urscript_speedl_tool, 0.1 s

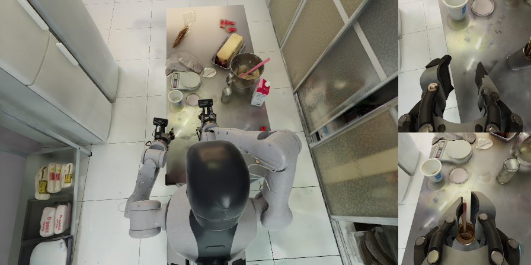R 30 911 507, -12 45 89, 99 2 12, 11. L -177 976 420, 12 56 82, 99 0 -14, 34. Camera 1182, -1 93 38, 100 1 0

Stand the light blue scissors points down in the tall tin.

speedl(in_tool([-0.088, 0.122, -0.027, -0.10, -0.53, 0.19]), a=5) # right
rq_move(201) # right
speedl(in_tool([0.000, 0.000, 0.000, 0.00, 0.00, 0.00]), a=5) # left
rq_move(181) # left
